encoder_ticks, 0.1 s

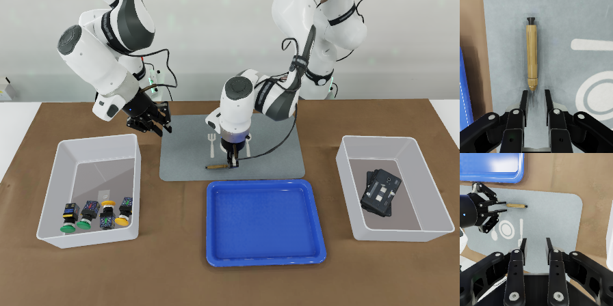R joints 4 -10 9 -130 31 122 -7, 468 -196 179, -3 42 -90, 7 -90 -43, 30. L joints -52 23 10 -109 -7 132 51, 482 5 20, -2 -3 -100, -100 -6 2, 22. Camera 1037 -33 853, -58 3 -81, 3 100 2
2091,1933,2153,564,2403,3433,1972,30,1452,2307,2158,806,1964,3553,2629,22

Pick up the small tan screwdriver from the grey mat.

2091,1933,2153,564,2403,3433,1972,30,1444,2307,2168,806,1986,3550,2610,22
